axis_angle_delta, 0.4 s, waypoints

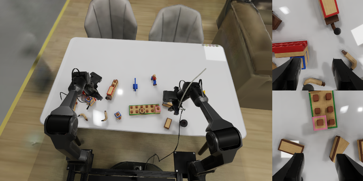R 310 -152 126, 5 26 -97, 100 -3 4, 41. L 341 286 124, 14 -3 -99, -55 -83 -5, 41. Camera -101 13 960, 51 4 -86, 7 -100 0

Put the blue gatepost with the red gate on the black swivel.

right position: 0.0 0.0 0.0; rotation: 0.17 -0.72 -0.68 0.1; gripper: 4.2
left position: 0.4 4.2 -1.5; rotation: 0.20 0.44 0.87 7.8; gripper: 4.2
